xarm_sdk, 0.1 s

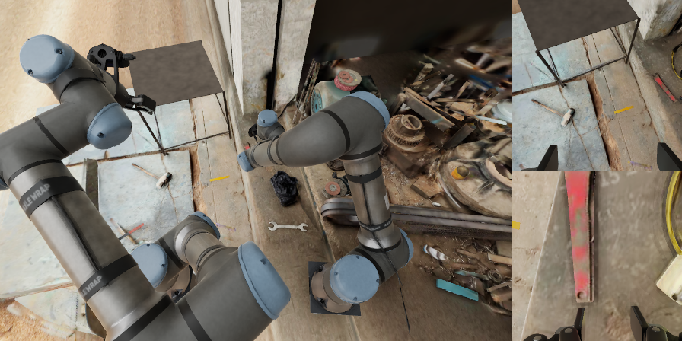R 560 -31 -8, 0 0 -100, 50 -87 0, 45. L 373 340 515, 46 -1 -89, 0 -100 1, 87. Camera -121 -10 1073, 50 1 -87, 5 -100 2
right.set_servo_cartesian([560.2, -30.9, -8.5, -180.0, 0.1, 29.7])
right.set_gripper_position(433)
left.set_servo_cartesian([373.5, 339.9, 515.2, 179.6, -27.3, -0.1])
left.set_gripper_position(845)

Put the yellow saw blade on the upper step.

right.set_servo_cartesian([561.0, -33.1, -5.6, -179.9, -0.1, 29.7])
right.set_gripper_position(429)
